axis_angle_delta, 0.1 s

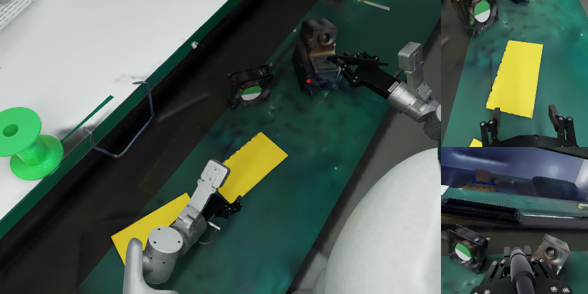R 263 -444 235, 98 -20 -3, -19 -96 22, 20. L 340 -34 107, 5 -81 -59, -100 -6 0, 70. Camera 173 215 867, 28 -40 -87, -82 -57 0

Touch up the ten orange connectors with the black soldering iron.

right position: -1.3 -2.3 1.0; rotation: -0.43 0.06 -0.90 5.8; gripper: 0.0
left position: 0.0 0.0 0.0; rotation: -0.93 -0.33 -0.17 0.1; gripper: 7.1
